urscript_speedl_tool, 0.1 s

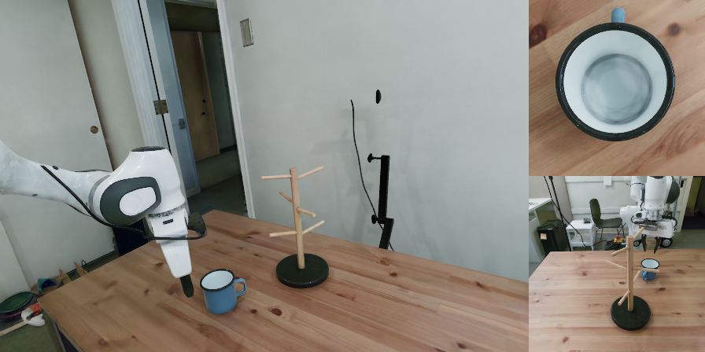R -237 429 625, 3 100 4, 36 3 -93, 46. Camera 542, -3 28 96, 99 12 0

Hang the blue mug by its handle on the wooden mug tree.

speedl(in_tool([0.016, -0.022, -0.003, -0.03, -0.01, 0.71]), a=5)
rq_move(111)
